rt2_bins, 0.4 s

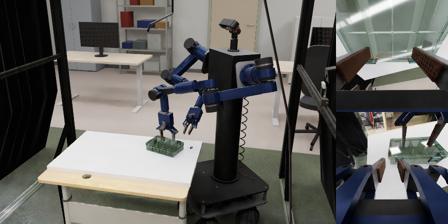R 248 12 88, 62 59 -53, 66 -75 -7, 26. L 375 15 61, -12 -9 -99, 60 -80 0, 75. Camera 980 1676 882, -32 -88 -34, -94 34 0

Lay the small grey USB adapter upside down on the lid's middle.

0 128 128 128 128 127 128 162 99 150 192 128 128 128 0
